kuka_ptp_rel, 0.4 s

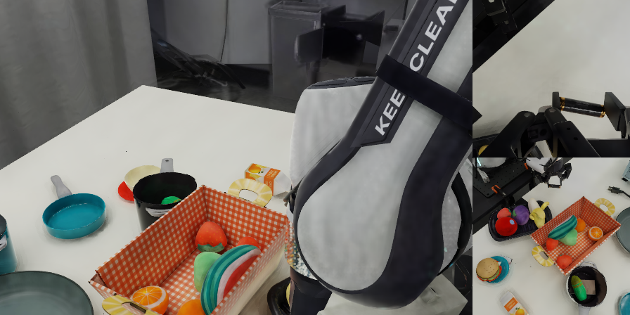R joints -7 5 17 -161 35 162 18, 336 70 72, -8 21 -98, 67 74 10, 50. Camera 298 379 556, 35 -78 -52, -91 -40 0

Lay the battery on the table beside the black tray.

PTP_REL {A1 -0.69, A2 4.97, A3 1.24, A4 1.36, A5 3.61, A6 3.70, A7 -4.14}
GRIP(9.8)
